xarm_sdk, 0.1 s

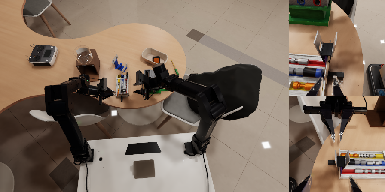R 326 20 145, 7 89 -46, 100 -8 -1, 44. L 344 157 73, 1 -91 -42, -100 -1 0, 13. Camera -139 -7 927, 47 -2 -88, -7 -100 -1
right.set_servo_cartesian([326.4, 19.8, 144.9, -179.3, -62.7, 85.0])
right.set_gripper_position(422)
left.set_servo_cartesian([344.5, 157.4, 72.9, 179.8, -65.2, -89.3])
left.set_gripper_position(123)

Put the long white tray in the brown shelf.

right.set_servo_cartesian([316.6, 4.4, 158.1, -178.7, -62.8, 85.8])
right.set_gripper_position(424)
left.set_servo_cartesian([340.4, 156.1, 108.5, 179.7, -65.0, -79.6])
left.set_gripper_position(125)
